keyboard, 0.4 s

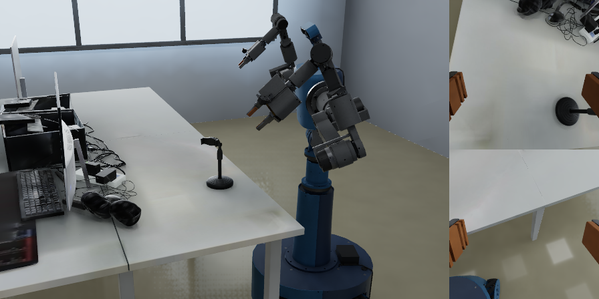R 85 438 2477, -71 70 -3, -1 3 100, 68. L 100 444 1500, -70 71 1, -36 -37 86, 68. Base. Head 0 32. Camera 818, 0 34 94, 100 0 0

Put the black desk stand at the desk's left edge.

L> x1 B 20 3 -1.3
